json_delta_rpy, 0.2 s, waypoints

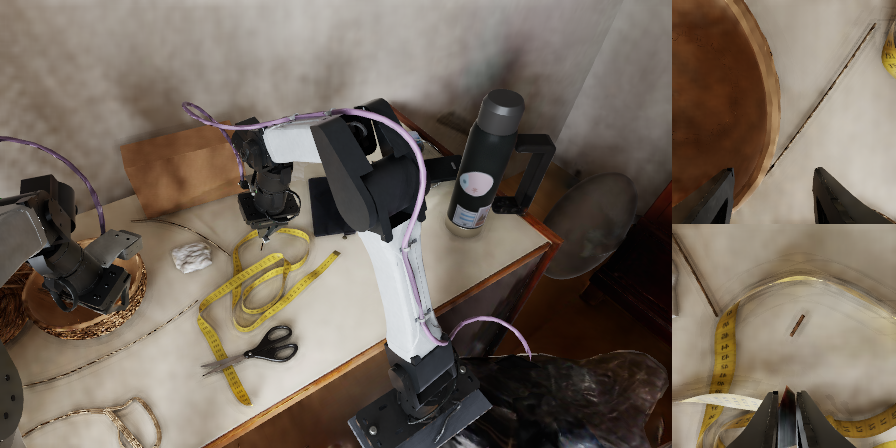R 414 -160 75, 16 17 -97, -11 -98 -18, 9. L 378 129 112, 15 -12 -98, -77 -64 -4, 41. Camera -137 16 712, 57 -36 -74, -52 -85 1

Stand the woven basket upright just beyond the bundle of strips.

{"right": {"position": {"x": 11.9, "y": 1.6, "z": 16.9}, "rotation": {"roll": -0.1, "pitch": -4.3, "yaw": 0.2}, "grip": 0.03}, "left": {"position": {"x": 20.3, "y": -13.0, "z": 3.9}, "rotation": {"roll": -0.2, "pitch": -0.7, "yaw": 0.5}, "grip": 0.47}}
